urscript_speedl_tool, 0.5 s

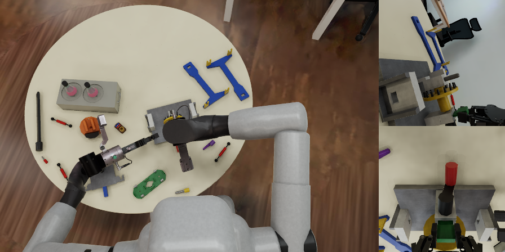R -69 1072 359, -9 94 32, -96 0 -27, 26. L -161 1090 337, 84 23 50, 36 -91 -19, 37. Camera 1176, -2 94 33, 100 2 0

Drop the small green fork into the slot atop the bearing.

speedl(in_tool([0.004, 0.000, 0.013, 0.00, 0.00, 0.00]), a=5) # right
rq_move(255) # right
speedl(in_tool([0.000, 0.000, 0.000, 0.00, 0.00, 0.00]), a=5) # left
rq_move(121) # left
